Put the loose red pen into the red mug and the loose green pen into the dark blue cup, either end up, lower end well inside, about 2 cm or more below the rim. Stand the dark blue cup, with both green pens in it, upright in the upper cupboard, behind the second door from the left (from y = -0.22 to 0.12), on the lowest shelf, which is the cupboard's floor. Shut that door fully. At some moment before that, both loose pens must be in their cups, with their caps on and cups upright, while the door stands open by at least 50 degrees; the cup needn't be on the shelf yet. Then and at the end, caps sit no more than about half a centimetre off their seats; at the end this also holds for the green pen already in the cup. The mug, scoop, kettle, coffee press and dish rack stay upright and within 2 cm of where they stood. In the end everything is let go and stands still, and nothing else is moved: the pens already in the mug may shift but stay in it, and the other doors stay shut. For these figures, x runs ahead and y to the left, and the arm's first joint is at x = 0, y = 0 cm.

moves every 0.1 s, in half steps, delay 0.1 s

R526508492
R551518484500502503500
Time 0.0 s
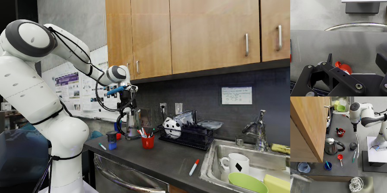C501 R468537430507596474418521554088e397454349

R598536469499504504495
R639552457498506507495
R665564449497506508484
R675570448497506508488
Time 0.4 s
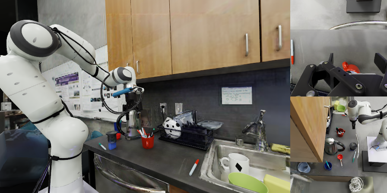C501 R480541426504597474420519556083e401453352

R679568452496506507480
R682564455496504507489
R685562458494504506481
R689560457494504506490
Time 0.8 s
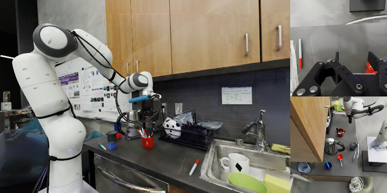C501 R503552417499597474421515560062e413451363

R692558457493504507480
R695558454493504507489
R696556455496504507480
R696556458497504508489
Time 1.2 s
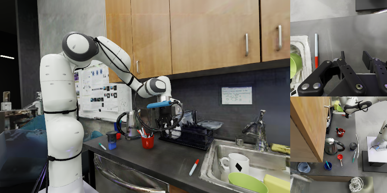C501 R528561408495596472423514562042e431453375

R684564464498504507491
R675570468498504507500
R628578482
R586580494
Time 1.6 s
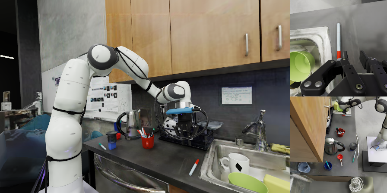C501 R551571400491595471424513564031e449461385

R551556504
R531526509
R522502509
R520490509506500497500
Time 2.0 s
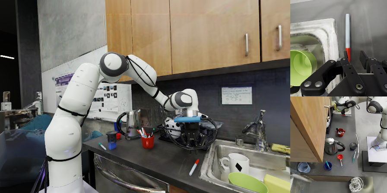C501 R557581399490594469424513564031e458468390

R515488507506500497500
R514490506
R513492504
R511492506
R511492506
R511492506
R511492506
R511492506
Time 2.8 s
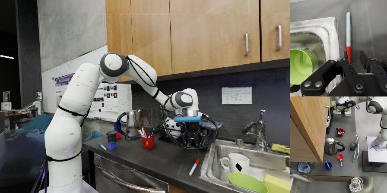C501 R558580400490595469424513564031e458468390

R510494502
R508496500
R504498499
hold
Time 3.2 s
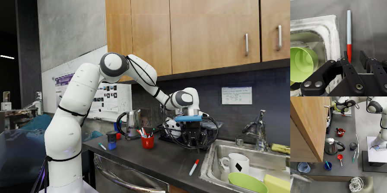C501 R559579400491595471424512564031e458468390

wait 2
R499518499501498501500
R499536496501496501500
R500556494
R500574492
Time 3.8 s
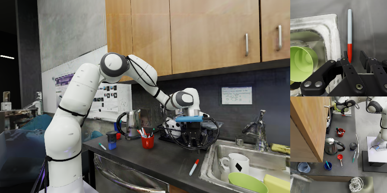C501 R560581400491595471424512563031e459469390

R497572491
R497564494
R494544497
R494530500
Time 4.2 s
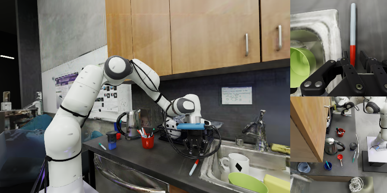C501 R561590399491595471423512563031e462472391

R493520501
R493516501
R493514501
R493516501
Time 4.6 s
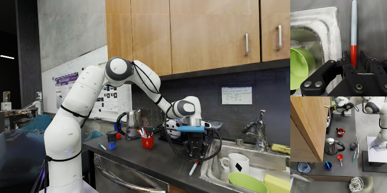C501 R561592399491595471423512563031e463473392

R493516501
R493518501
R493518501501498501468
R493518501501498501468
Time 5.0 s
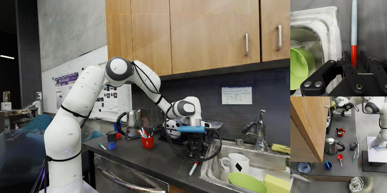C501 R561592399491595471423512563030e463473392

R493518501501498501471
R492518500500500500481
R492516497500500500489
R492516497500500500489
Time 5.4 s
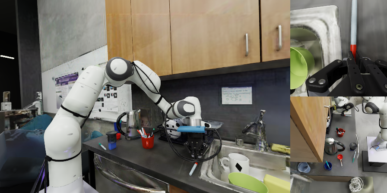C501 R561593399491595471423512562011e463472392

R492516497500500500489
R492516497
R492516497
R492516497
R492516497
R487490501503498500490
R483464505
R457432530521488496490
R430400557538480494490
R398388582557472490490
R373386593567466488490
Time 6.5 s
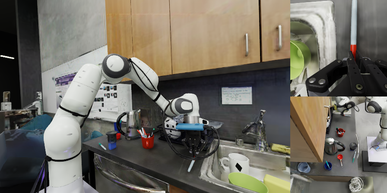C501 R559587405495598481419507559011e458468388

R356394595574462487490
R350404595574458484490
R351406594574458484490
R356406592572458483490
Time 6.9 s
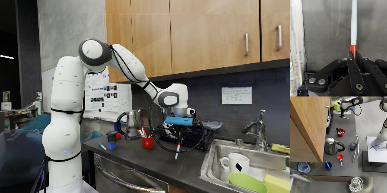C501 R543573422500598519410492543011e440456378

R361398595572458480490
R365390597572458480490
R368384602572458480490
R367378607574456481490
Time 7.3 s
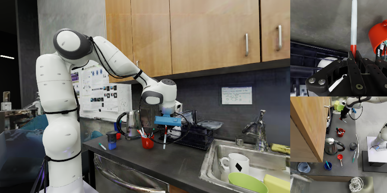C501 R526559437501584554403488521011e424451370

R371378608575456483490
R375380607575456483490
R395412587565462487490
R411442569555468488490
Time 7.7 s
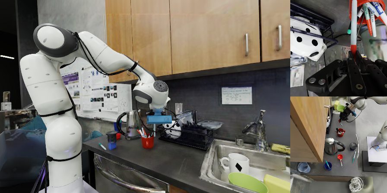C501 R510543453494559580400494498011e415451363

R440468541537478492490
R461480523521484496490
R476484515513490499490
R481482512508492500490
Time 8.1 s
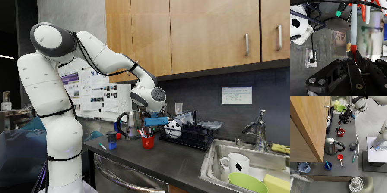C501 R503540458489546588401499488011e414451361

R483484514508492500490
R483484511507492502490
R483484511507494502490
R483484511507494502490
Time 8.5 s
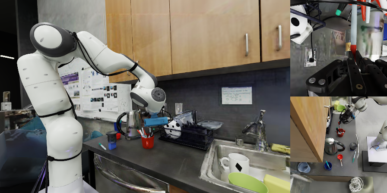C501 R503539459489545588401500488011e414451361

R483484511507494502490
R483484511507494502490
R483484511507494502490
R483484511507494502490
R487486510507494502490
R491488506504496501490
R496492501
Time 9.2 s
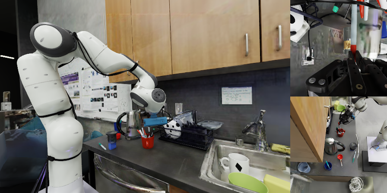C501 R501538460487543589401499486011e415451361

R499494501
R499494501
R499494501
R500494500
R500494500
R500494500
R500494500
R500494500
R500496500
hold
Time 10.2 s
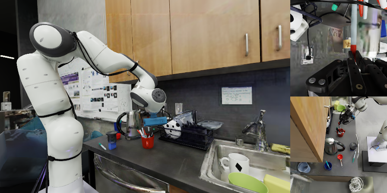C501 R501538460486542590401499485011e415451360

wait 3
R501520499
R503540494
R502564490
R502584490
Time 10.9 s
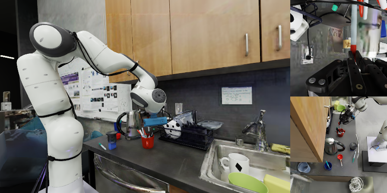C501 R501539459486542590401500485011e415451361

R502594490
R504596490
R504590490
R504582493
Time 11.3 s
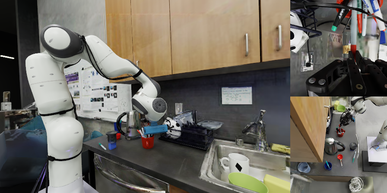C501 R501550457486542589401499485011e421451365

R504558496
R501536499
R503520500500500500521
R504510501501500499521
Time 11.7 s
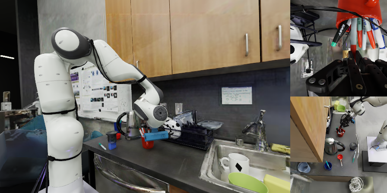C501 R501558456486543589401499484011e425451368

R504508501501500499521
R504508501500502500512
R504508501
R504508501
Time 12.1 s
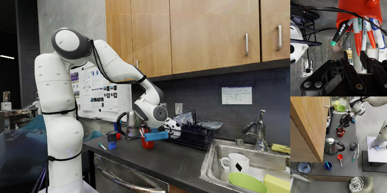C501 R501558456486542589401500484032e426451369

R503508500
R503510500
R503510500
R503510500
R501510501
R501510501
R494486494496500499500
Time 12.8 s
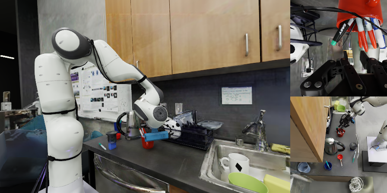C501 R501558457486542590401499485032e425451368

R487464487492498500500
R441448491476492498500
R395438493458488496500
R351446505442486489500
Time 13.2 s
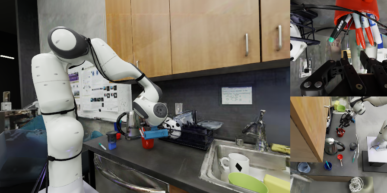C501 R498555456483546587402498482032e421451366

R327458511435486482500
R317476510433488476500
R322492505433490471500
R330508503430490465500
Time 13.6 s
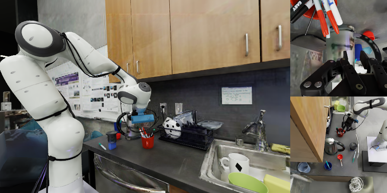C501 R473549461477571566404496471032e401452355

R339516503431488461500
R347524506431486455500
R351528507431486455500
R354538510431484455500
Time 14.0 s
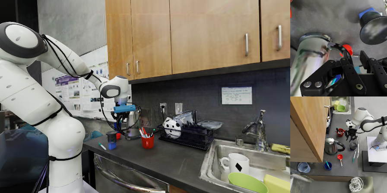C501 R445551464486593535408501461032e386457350

R360540519431482458500
R368556527433480462505
R375572537434480466505
R399592542444484476500
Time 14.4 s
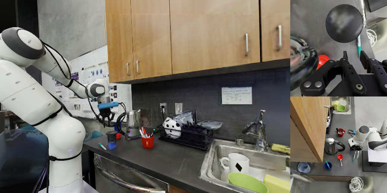C501 R421558465506600501414506449035e381458355

R420608547452488485500
R454602542469496497500
R477592536482502504500
R492558532494504508500
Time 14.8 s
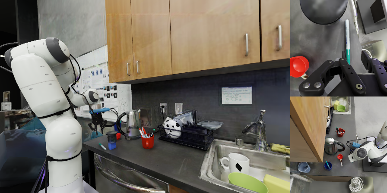C501 R409573467519596479419503441037e390454373

R498532530498504507500
R498510524
R500500523
R500496520504502496500
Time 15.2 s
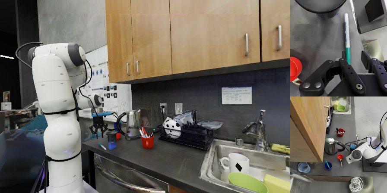C501 R408579469514596475419497442037e402453382

R504496516504502493500
R505496514503502494500
R507496513503502494500
R508496514503502494500
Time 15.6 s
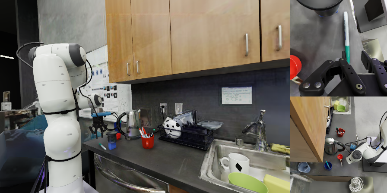C501 R407579469514596476419497442037e402453382

R507496513503502494500
R507496513503502494500
R507498513503500494500
R507498513503500494500
R507498513503500494500
R508498511503502494500
R508514511503496494500
R507534510503490497500
R504556510503490497500
R500572506503492500500
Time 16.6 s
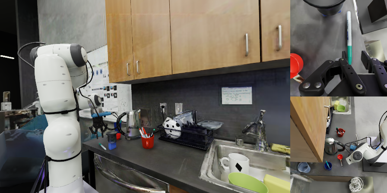C501 R408581470517596477421500439037e404453384

R497572503
R493566504501498507500
R493548504501500507500
R494536506
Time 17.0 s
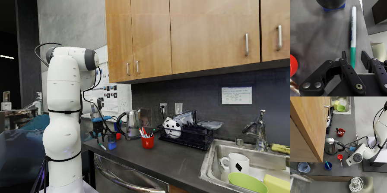C501 R409589470519596477423500436037e415454390

R497524506
R498518507
R498514507
R498512507
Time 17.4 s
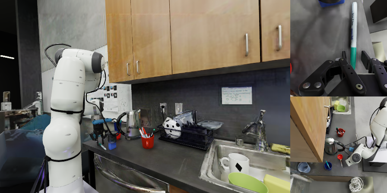C501 R408593470516596477423498437037e421455393

R498510507503502497463
R498508507503502497463
R497506506504502499465
R494508503503500500475
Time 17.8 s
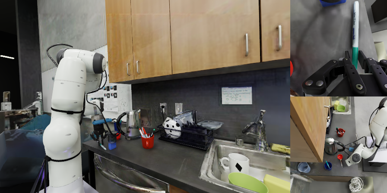C501 R409593470517596477422499437020e422455394

R494508500503500500485
R494508500503500500489
R494508500503500500489
R494508500503500500489
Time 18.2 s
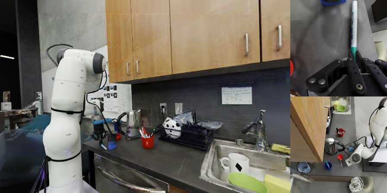C501 R409593470517596478422499437011e422455394

R494508500
R494508500
R494508500
R496508499
R490484501503502500490
R484460504
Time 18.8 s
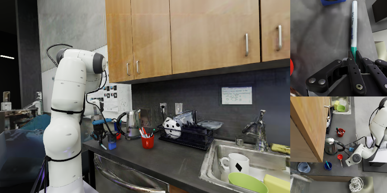C501 R409593471518596478423500437011e421455393

R482428534518518499490
R489398563534528495490
R511386595550538491490
R529386608560542487490
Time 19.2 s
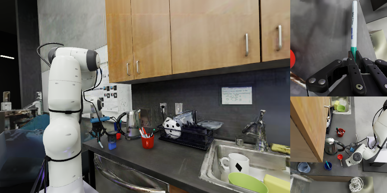C501 R403587477511598486416502446011e413454389

R541390614564546486490
R548396613565550487490
R552396611567552491490
R556396613567552494490
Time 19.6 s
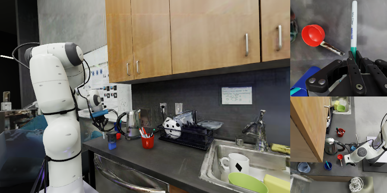C501 R406571496515597517407519470011e398453380

R562392613567552494490
R563392614565552495490
R565388616565552495490
R563386620567552494490
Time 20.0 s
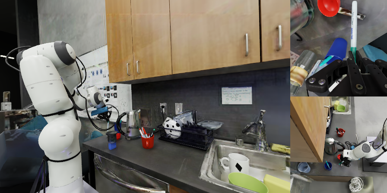C501 R413555515521586547403523503011e390455379

R566388623567552494490
R567396621564552494490
R562420604554546492490
R556442590544540491490
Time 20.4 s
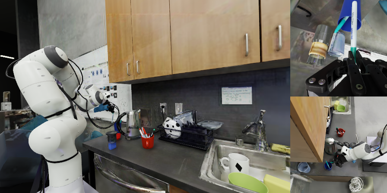C501 R420537532533566568406513532011e379461385

R541470560527528491490
R529490536514520492490
R521500522504512493490
R515504516500508494490
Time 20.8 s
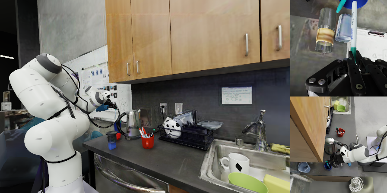C501 R424532540542554572411509545011e368468391

R515504513499506496490
R515504513500506497490
R515506513499506499490
R515506513497506497490
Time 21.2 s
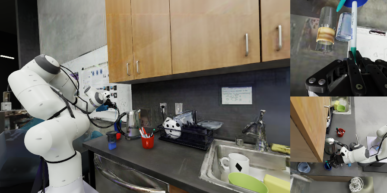C501 R424531540543554572412509546011e367470392

R515506513497504497490
R515506513497504497490
R515506513497504497490
R514506512497504497490
R514506512497504497490
R513506510497504497490
R511506509
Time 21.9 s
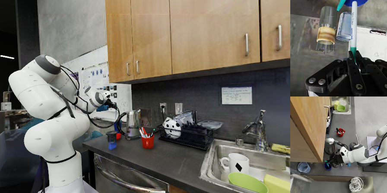C501 R425531541544553572412508547011e367470392

R508506509
R508506509
R508506509
R510506507
R510506507
R508506506
R508506506
R508506506
R508506506
R508506506
R508506506
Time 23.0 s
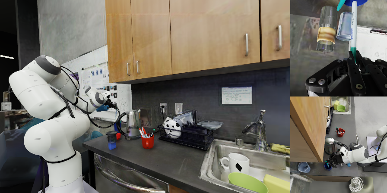C501 R425531541544553572412508547011e367470393

R507504504
R503502503
hold
hold
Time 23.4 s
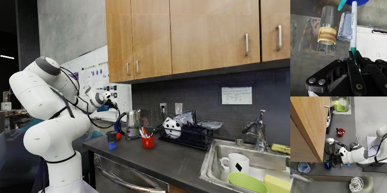C501 R426532542545553572413509548011e366471394

hold
hold
hold
hold
